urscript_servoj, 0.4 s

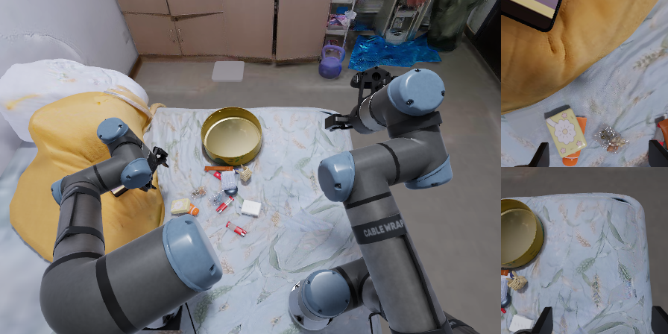R joints -72 -53 -109 -78 82 16, 374 -308 476, 51 2 -86, 0 -100 -3, 87. L joints -59 -74 -132 -61 80 -36, 390 278 185, 13 -13 -98, 91 -37 17, 87. Camera -133 -48 1048, 55 0 -83, 1 -100 0
servoj([-1.2559, -0.9326, -1.8954, -1.3692, 1.4348, 0.2789]) # right
rq_move(1) # right
servoj([-1.0232, -1.2963, -2.3083, -1.0681, 1.3896, -0.6353]) # left
rq_move(0) # left

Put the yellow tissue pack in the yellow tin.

servoj([-1.1010, -1.4022, -2.4272, -0.9431, 1.4350, -1.0364]) # left
